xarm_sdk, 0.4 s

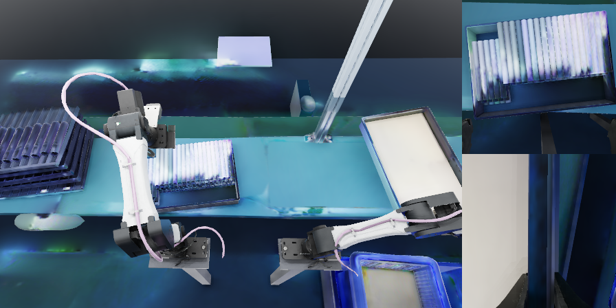R 147 -773 136, 50 -40 -77, -87 -19 -46, 13. L 270 278 476, 47 0 -88, 3 -100 1, 90. Camera -185 26 1155, 51 2 -86, 2 -100 -2
right.set_servo_cartesian([147.0, -772.9, 136.3, -149.2, -26.0, -92.2])
right.set_gripper_position(124)
left.set_servo_cartesian([270.4, 277.6, 476.3, 179.3, -27.9, 1.8])
left.set_gripper_position(850)

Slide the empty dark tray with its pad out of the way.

right.set_servo_cartesian([174.9, -812.9, 121.2, -150.0, -36.5, -98.8])
right.set_gripper_position(0)
left.set_servo_cartesian([270.3, 277.6, 476.3, 179.3, -27.9, 1.8])
